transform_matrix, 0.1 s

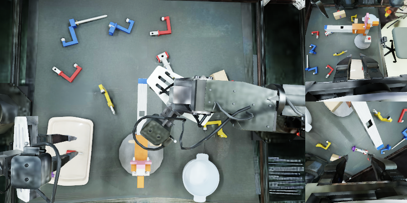R 50 -79 200, 10 5 -99, 61 79 10, 65. L -74 156 237, 5 -65 -76, -100 -4 -3, 25. Camera -3 -2 699, 7 -5 -100, 0 -100 5
right matrix: -0.788 0.609 0.096 0.050 0.615 0.787 0.051 -0.079 -0.045 0.099 -0.994 0.200; gripper: 0.065
left matrix: 0.004 -0.999 0.049 -0.074 -0.757 -0.035 -0.653 0.156 0.654 -0.035 -0.756 0.237; gripper: 0.025

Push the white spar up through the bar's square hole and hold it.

right matrix: -0.883 0.460 0.097 0.073 0.466 0.883 0.049 -0.087 -0.063 0.089 -0.994 0.183; gripper: 0.066
left gripper: 0.026
